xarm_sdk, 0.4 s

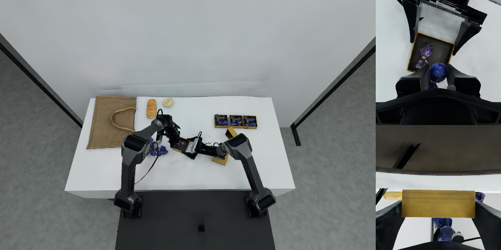R 347 39 27, 35 86 -38, -93 37 -2, 85. L 350 90 81, -12 -25 -96, -99 9 10, 27. Camera -116 29 1141, 48 0 -88, 0 -100 0
right.set_servo_cartesian([346.6, 38.6, 26.8, -177.5, 67.4, -109.3])
right.set_gripper_position(721)
left.set_servo_cartesian([349.7, 89.9, 81.4, 174.1, -15.1, -93.5])
left.set_gripper_position(231)

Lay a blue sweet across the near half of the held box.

right.set_servo_cartesian([343.7, 36.7, 22.0, -179.3, 65.8, -110.9])
right.set_gripper_position(704)
left.set_servo_cartesian([343.6, 60.5, 33.8, 171.0, -19.0, -87.1])
left.set_gripper_position(180)
